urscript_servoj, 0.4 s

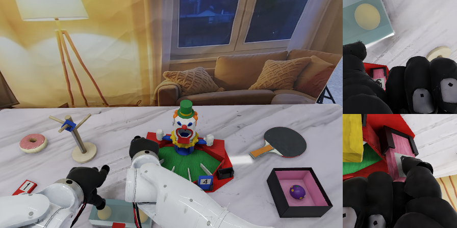R joints -60 -93 29 -61 -39 44 -4, 534 115 66, 25 43 -87, -88 48 -1, 8, tips -48 -119 188, -38 -134 192, -50 -116 104, -25 -109 113, -14 -106 107. L joints 40 -21 5 -124 32 48 -13, 383 211 104, 11 -18 -98, 97 24 7, 56, tips -34 104 213, -20 165 217, -23 116 122, -2 109 119, 11 106 111. Camera 82 -8 695, 72 1 -69, 0 -100 -1
servoj([-1.0402, -1.6317, 0.5000, -1.0650, -0.6767, 0.7681, -0.0768]) # right
rq_move(234) # right
set_thumb([-0.048, -0.119, 0.188]) # right
set_index([-0.038, -0.134, 0.192]) # right
set_middle([-0.050, -0.116, 0.104]) # right
set_ring([-0.025, -0.109, 0.113]) # right
set_little([-0.014, -0.106, 0.107]) # right
servoj([0.7006, -0.3628, 0.0868, -2.1608, 0.5516, 0.8404, -0.2237]) # left
rq_move(106) # left
set_thumb([-0.034, 0.104, 0.213]) # left
set_index([-0.020, 0.165, 0.217]) # left
set_middle([-0.023, 0.116, 0.122]) # left
set_ring([-0.002, 0.109, 0.119]) # left
set_little([0.011, 0.106, 0.111]) # left

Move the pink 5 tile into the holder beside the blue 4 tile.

servoj([-1.0071, -1.5908, 0.4796, -1.1840, -0.6958, 0.8451, 0.0218]) # right
rq_move(255) # right
servoj([1.4855, -0.5785, -0.7776, -2.0816, 1.0681, 1.0354, -0.6996]) # left
rq_move(96) # left
